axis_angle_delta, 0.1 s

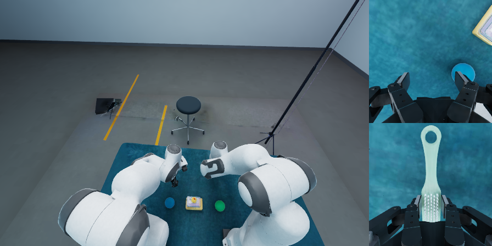R 381 -119 82, -2 -2 -100, -98 -20 3, 31. L 287 163 139, -8 10 -99, -85 -53 1, 72. Camera -103 57 1121, 67 3 -74, 6 -100 0

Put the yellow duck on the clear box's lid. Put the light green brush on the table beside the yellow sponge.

right position: -3.8 8.3 -0.1; rotation: 0.14 -0.17 -0.98 6.1; gripper: 0.0
left position: 0.7 8.0 3.0; rotation: -0.77 -0.58 -0.28 5.3; gripper: 7.2
